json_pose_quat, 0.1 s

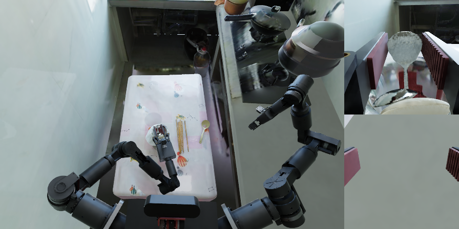R 443 -433 405, 25 -1 -97, 61 -77 17, 86. L 501 104 208, 94 33 -5, 33 -94 -5, 37. Camera -117 -5 1370, 53 2 -85, 3 -100 0
{"right": {"position": [0.443, -0.433, 0.405], "rotation": [0.048, 0.934, 0.333, 0.119], "gripper": 0.086}, "left": {"position": [0.501, 0.104, 0.208], "rotation": [0.131, -0.718, -0.104, -0.676], "gripper": 0.037}}

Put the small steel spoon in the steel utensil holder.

{"left": {"position": [0.500, 0.104, 0.190], "rotation": [0.134, -0.719, -0.101, -0.675], "gripper": 0.034}}
